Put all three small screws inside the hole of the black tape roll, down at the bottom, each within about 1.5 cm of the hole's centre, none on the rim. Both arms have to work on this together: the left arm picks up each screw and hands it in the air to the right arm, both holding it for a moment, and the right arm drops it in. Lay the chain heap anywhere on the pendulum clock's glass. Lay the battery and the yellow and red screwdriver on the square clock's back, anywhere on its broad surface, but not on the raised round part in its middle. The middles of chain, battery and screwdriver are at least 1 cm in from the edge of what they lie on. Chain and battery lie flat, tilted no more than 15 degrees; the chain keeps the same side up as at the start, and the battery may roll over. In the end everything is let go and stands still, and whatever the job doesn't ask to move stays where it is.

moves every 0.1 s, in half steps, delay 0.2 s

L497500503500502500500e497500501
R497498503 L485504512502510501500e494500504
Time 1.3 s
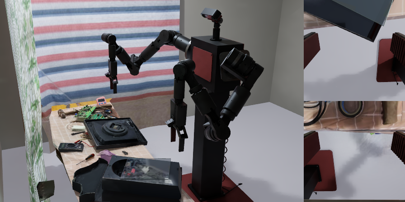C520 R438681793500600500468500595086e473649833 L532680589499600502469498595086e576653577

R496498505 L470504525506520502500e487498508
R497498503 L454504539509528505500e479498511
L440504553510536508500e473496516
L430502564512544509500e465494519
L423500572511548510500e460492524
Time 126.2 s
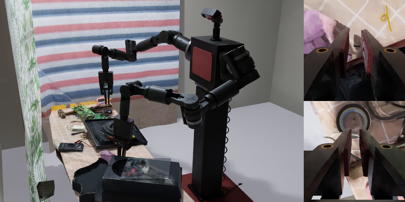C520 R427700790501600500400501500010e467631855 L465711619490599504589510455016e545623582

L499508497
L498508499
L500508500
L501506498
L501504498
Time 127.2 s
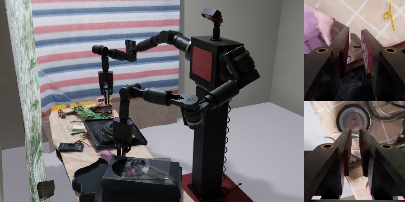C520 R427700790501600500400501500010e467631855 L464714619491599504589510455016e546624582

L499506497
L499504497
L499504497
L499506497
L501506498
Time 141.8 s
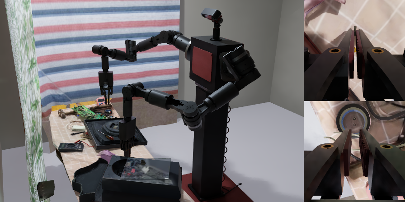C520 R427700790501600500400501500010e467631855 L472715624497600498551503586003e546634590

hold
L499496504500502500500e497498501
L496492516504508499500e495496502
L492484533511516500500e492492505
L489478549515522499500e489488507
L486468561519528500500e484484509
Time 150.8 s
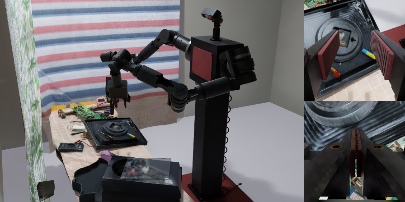C520 R441696733499592460400497497001e472646836 L461662678500577564600501500042e534616596

R458518680539504497500e483450560
R464506700543502494500e483440560
R468496663534504495500e487450548
R488494564513502498500e495478519
R497498514
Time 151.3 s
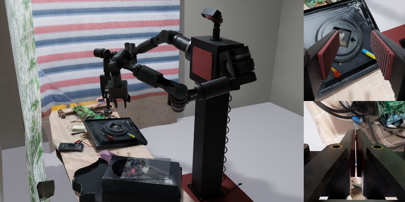C520 R428703785501600499400501500001e468634851 L461662678500577564600501500042e534616596

hold
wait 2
R502512501
R502524501
R501530503
R502530501
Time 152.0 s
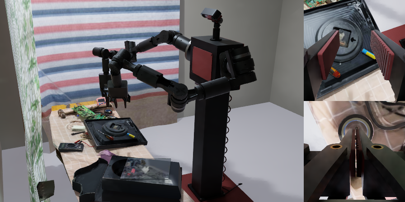C520 R428704787501600500400501500001e467632853 L461662678500577564600501500042e534616596

R502522501
R502524501
R500526500
R502516501
R502506501500500500508
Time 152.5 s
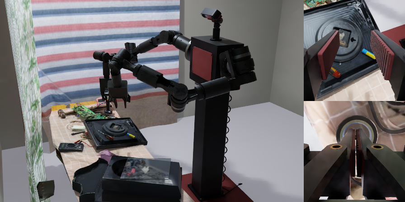C520 R428711786501600500400501500001e469635854 L461662678500577564600501500042e534616596

R500502500500500500508
R500500500500500500507
hold
hold
hold
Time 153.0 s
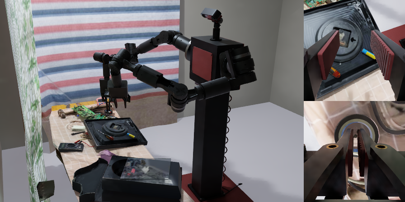C520 R428712787501600500400501500005e469635854 L461662678500577564600501500042e534616596

hold
R498488499
R496478499
R494472498
R494474498
R496474499500500500540
R500472500500500500540
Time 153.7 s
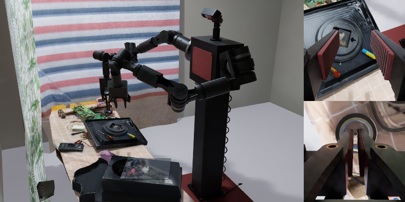C520 R428708787501600500400501500005e468634853 L461662678500577564600501500042e534616596

R500468500500500500529
R500470500500500500511
R500476500
R500488500
hold
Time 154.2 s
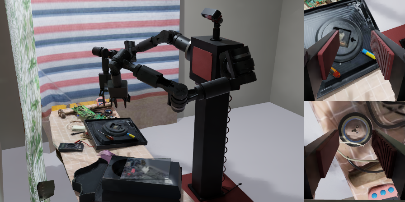C520 R428701787502600501400502500043e467631853 L461662678500577564600501500042e534616596

hold
hold
hold
hold
hold
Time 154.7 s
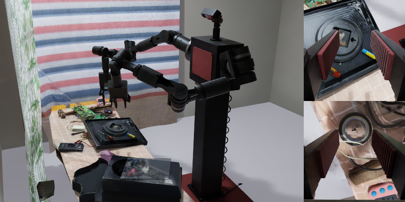C520 R428701787501600500400501500043e466631853 L461662678500577564600501500042e534616596

hold
hold
hold
hold
hold
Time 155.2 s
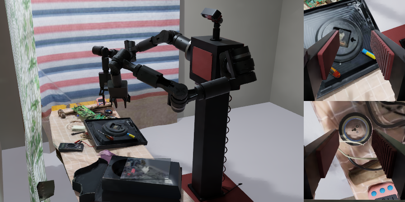C520 R428701787501600501400501500043e466631853 L461662678500577564600501500042e534616596

hold
hold
hold
hold
hold
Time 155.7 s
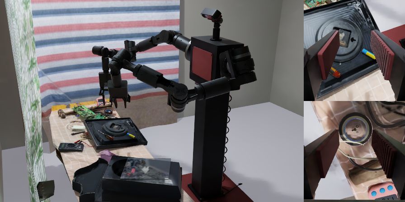C520 R428701787501600500400501500043e466631853 L461662678500577564600501500042e534616596

done
